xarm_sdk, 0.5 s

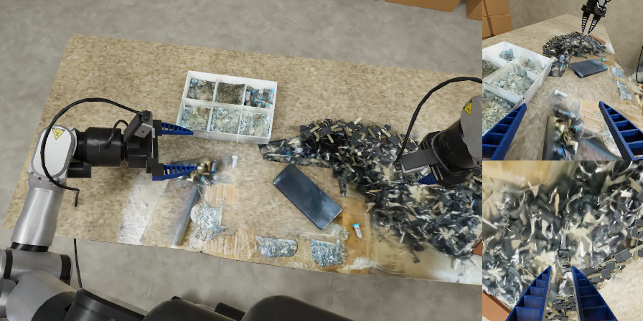R 519 -274 81, 0 0 -100, 87 50 0, 28. L 385 266 90, 39 -88 -28, -84 -46 27, 102. Camera 129 62 845, 34 10 -94, 33 -94 2
right.set_servo_cartesian([519.2, -273.6, 81.0, -179.9, -0.2, 119.9])
right.set_gripper_position(234)
left.set_servo_cartesian([385.0, 265.7, 89.9, 136.0, -66.8, -19.5])
left.set_gripper_position(850)

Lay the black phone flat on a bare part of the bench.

right.set_servo_cartesian([519.2, -273.6, 81.0, -180.0, -0.2, 120.0])
right.set_gripper_position(226)
left.set_servo_cartesian([403.0, 86.9, 102.1, 143.8, -67.3, -51.5])
